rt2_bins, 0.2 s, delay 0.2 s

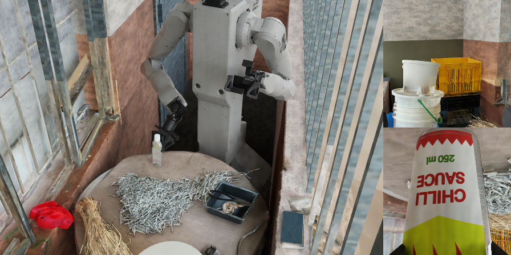R 381 -143 111, 75 -13 -65, 16 99 -1, 57. L 363 226 508, 97 0 23, 0 -100 0, 89. Camera 1737 765 1336, -73 -39 -56, -47 88 0

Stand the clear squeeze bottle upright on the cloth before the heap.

0 130 128 130 128 127 127 107 128 128 128 128 128 128 2
